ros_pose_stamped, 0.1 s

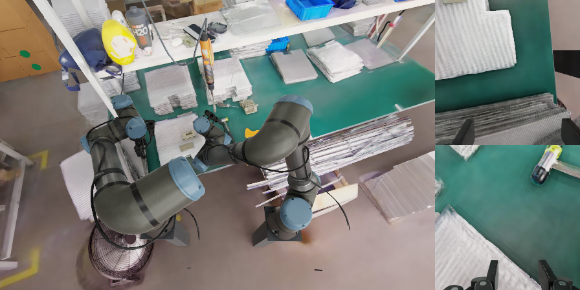R 526 102 71, 54 2 -84, -51 -79 -34, 44. L 309 389 175, -18 -3 -98, -96 -21 18, 87. Camera -192 -1 1055, 52 2 -85, 1 -100 -1
right_pose: {position: {x: 0.5259, y: 0.1019, z: 0.0707}, orientation: {x: -0.908, y: 0.310, z: -0.263, w: 0.098}}
right_gripper: {position: 0.0436}
left_pose: {position: {x: 0.3095, y: 0.3888, z: 0.1752}, orientation: {x: 0.774, y: -0.627, z: -0.058, w: 0.069}}
left_gripper: {position: 0.0869}

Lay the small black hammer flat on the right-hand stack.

right_pose: {position: {x: 0.5543, y: 0.0585, z: 0.0819}, orientation: {x: -0.900, y: 0.230, z: -0.362, w: 0.083}}
left_pose: {position: {x: 0.3094, y: 0.3886, z: 0.1751}, orientation: {x: 0.774, y: -0.627, z: -0.059, w: 0.069}}
left_gripper: {position: 0.0875}
